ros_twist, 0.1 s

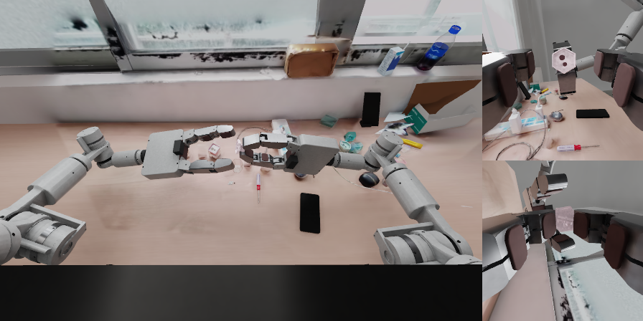R 463 -6 253, -1 97 23, 8 -23 97, 25. L 465 30 257, -3 -97 25, -99 0 -13, 102. Base. Head 0 58. Camera 65 -1 822, 53 0 -85, 0 -100 0

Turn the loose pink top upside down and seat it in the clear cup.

right_twist: {linear: {x: 0.000, y: 0.000, z: 0.000}, angular: {x: 0.00, y: 0.00, z: 0.00}}
right_gripper: {position: 0.024}
left_twist: {linear: {x: -0.001, y: -0.015, z: 0.004}, angular: {x: 0.00, y: 0.00, z: 0.00}}
left_gripper: {position: 0.101}
cmd_vel: {linear: {x: 0.000, y: 0.000}, angular: {z: 0.00}}
head: {pan: 0.00, tilt: 0.00}
